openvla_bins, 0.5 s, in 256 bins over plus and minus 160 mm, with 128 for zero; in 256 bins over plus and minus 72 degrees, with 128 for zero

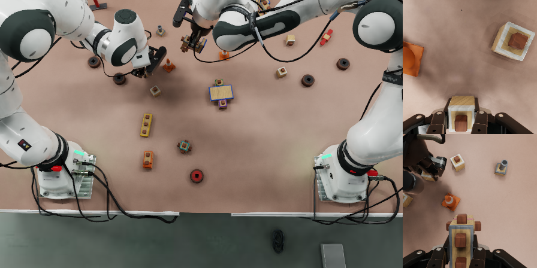R -38 -354 1142, -30 20 93, 33 -90 30, 32. L -238 -265 1263, -1 31 95, -49 83 -28, 32. Camera 1123, 0 -31 -95

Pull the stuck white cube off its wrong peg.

128 128 128 128 128 128 0 128 128 128 129 128 128 129
